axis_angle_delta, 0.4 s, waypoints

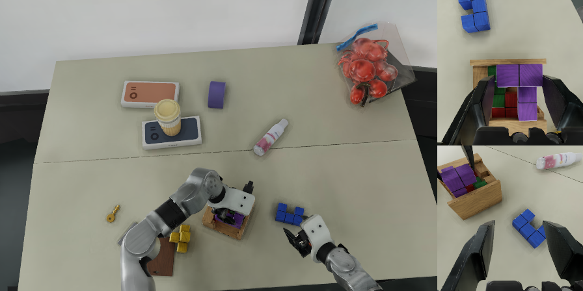R 278 -175 121, 68 51 -52, 60 -80 0, 49. L 306 -34 106, -18 -47 -86, -93 37 -1, 47. Camera 48 -8 1058, 43 3 -90, 3 -100 -2

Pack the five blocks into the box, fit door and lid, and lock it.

right position: 0.0 0.0 0.0; rotation: 0.81 0.12 0.57 0.1; gripper: 5.0
left position: -0.3 0.1 -1.2; rotation: 0.29 0.96 0.03 0.4; gripper: 3.4
